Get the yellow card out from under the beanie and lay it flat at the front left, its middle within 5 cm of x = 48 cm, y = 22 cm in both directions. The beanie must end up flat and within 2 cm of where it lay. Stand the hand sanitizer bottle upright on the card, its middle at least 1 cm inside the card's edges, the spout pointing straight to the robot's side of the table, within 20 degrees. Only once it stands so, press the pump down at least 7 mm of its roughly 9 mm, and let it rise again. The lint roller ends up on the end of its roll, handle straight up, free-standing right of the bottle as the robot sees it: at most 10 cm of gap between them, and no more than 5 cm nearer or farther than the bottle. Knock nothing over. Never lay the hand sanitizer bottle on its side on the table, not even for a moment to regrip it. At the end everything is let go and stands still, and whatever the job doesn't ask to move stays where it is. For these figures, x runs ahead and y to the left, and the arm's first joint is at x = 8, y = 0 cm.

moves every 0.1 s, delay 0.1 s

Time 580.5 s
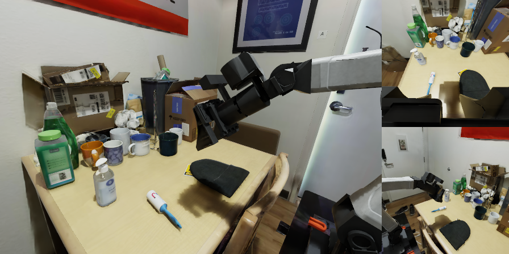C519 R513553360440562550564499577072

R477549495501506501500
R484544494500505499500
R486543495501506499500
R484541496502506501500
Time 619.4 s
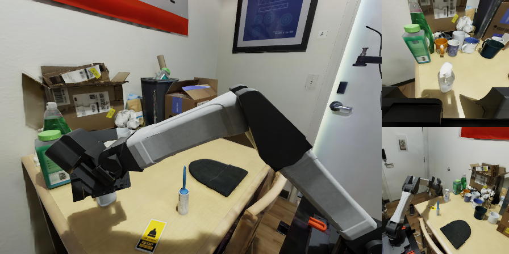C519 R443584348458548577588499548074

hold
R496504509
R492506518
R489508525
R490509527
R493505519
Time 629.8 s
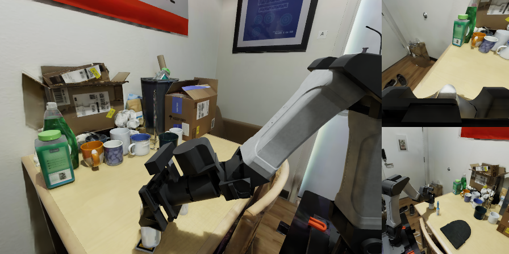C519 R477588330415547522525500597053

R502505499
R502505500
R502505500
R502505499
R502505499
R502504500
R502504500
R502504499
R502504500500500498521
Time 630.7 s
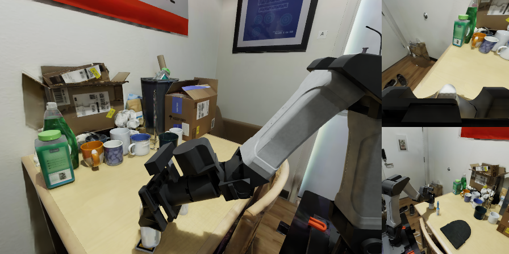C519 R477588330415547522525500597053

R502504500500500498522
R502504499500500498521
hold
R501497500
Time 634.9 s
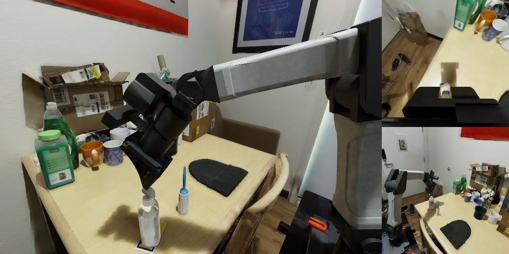C519 R477568330445582515525500597000

R514516496
R516519496499500496500
R517519496499500495500
R518519495499500494500
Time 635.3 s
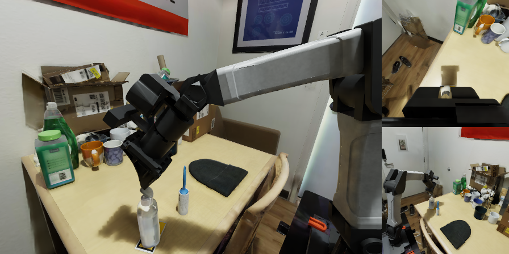C519 R476568330441580515525500597000

R518519495499500493500
R519519495499500493500
R519519495499499493500
R519519495499499493500
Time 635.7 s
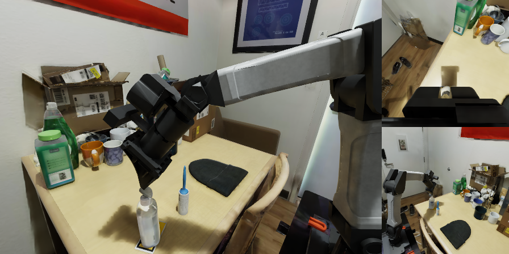C519 R476568330441579515526500597000

R518518496499499492500
R516517496499499492500
R513514497499500493500
R511511498499500494500
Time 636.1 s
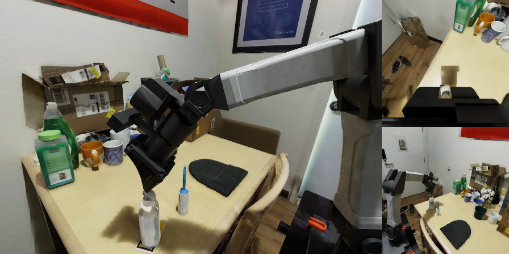C519 R478570330442580515526500597000

R509509499499500495500
R509509499499500495500
R509509498499500495500
R509509498499500495500
R509509498499500495500
R509509498499500495500
R509509498499500495500
R509509499499500495500
R509509499499500495500
R509509498499500495500
R509499498499500495500
R509490498499500495500
R509480498499500495500
R507471498499500496500
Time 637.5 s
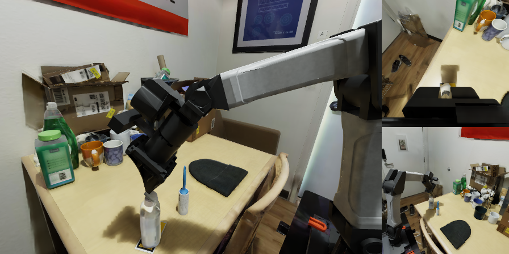C519 R479570329444581515526500597000

R502468499
R500469500
R491471501501500504500
R482470503502500509500
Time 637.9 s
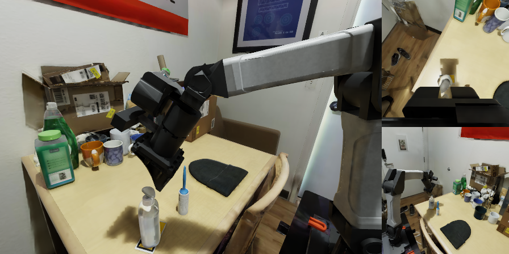C519 R486568328453588513525499597000

R477472504502500511500
R476474505502500512500
R476471504502500513514
R478469503502500514509
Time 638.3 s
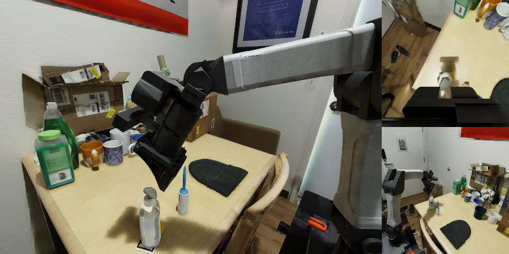C519 R487567328456589513525499597000

R484467502502500513521
R490465501502500512508
R495462499502500512525
R500458498502500513515
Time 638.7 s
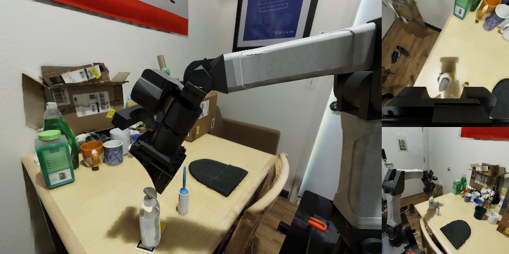C519 R487567328456589513525499597027

R503455497502500513525
R506458496502500512514
R506465496502500510519
R506471496501500508509
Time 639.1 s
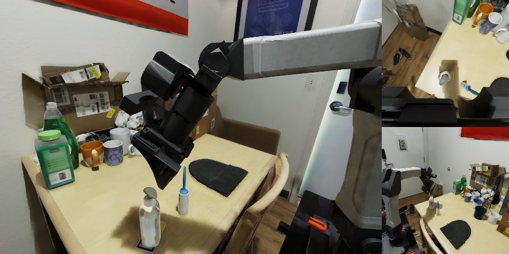C519 R490559327452586513525499597059

R503475496501500507510
R501476497501500508500
R499476497501500509506
R497476498502500509500
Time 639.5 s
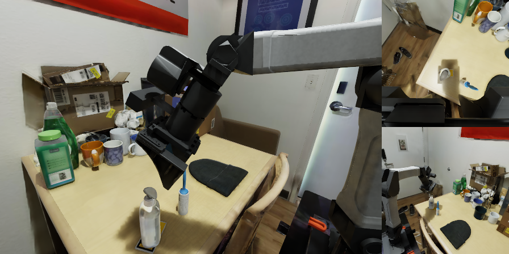C519 R493558327453587513525499597070

R495476498502500510500
R494478498502500510500
R493478499501500510500
R492478499501500510500
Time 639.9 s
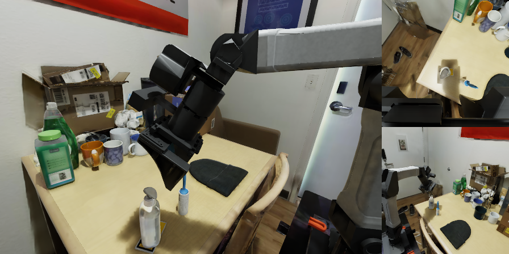C519 R495557326453587513525499597073

R491477500501500510500
R491479500502501509500
R491483500501500508500
R490489500501500506500
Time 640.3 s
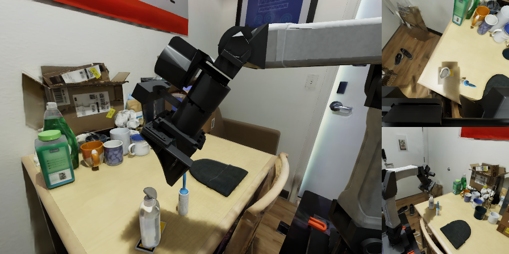C519 R495554326450585513525500597073

R491493502501500504500
R493495502501500503500
R494496501
R496496501
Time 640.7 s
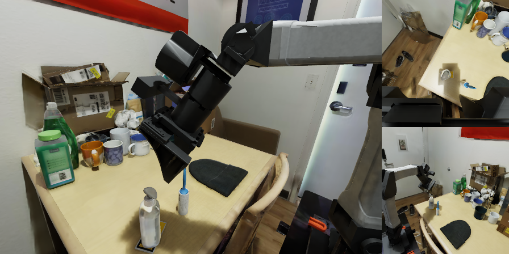C519 R493553326447584514525500597073

R497498501
hold
R500502500
R501503500
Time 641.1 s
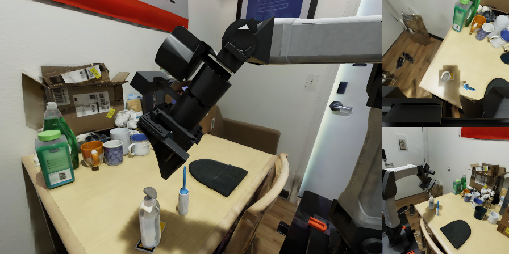C519 R492551326445582514525500597073

R501503500
R501503500
R501503500
R501503500
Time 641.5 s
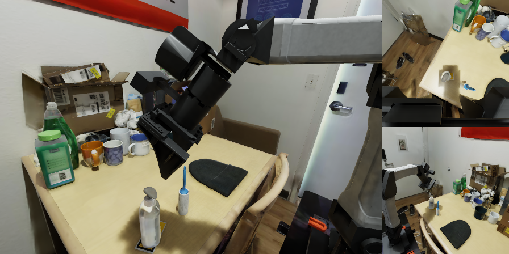C519 R492551326445582514525500597073

R501503500
R501503500
R501503500
R501503500
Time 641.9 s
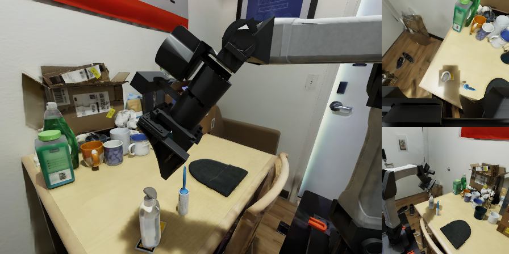C519 R492551326445582514525500597073

R501503500
R501503500
R501503500
R501503500
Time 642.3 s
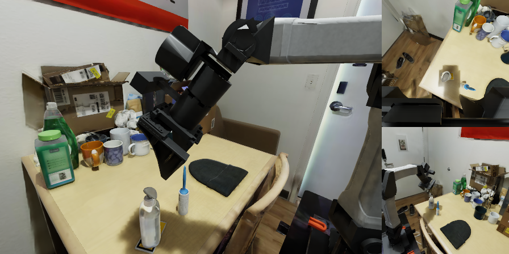C519 R492551326445582514525500597073

R501503500
R501502500
R501502501
done
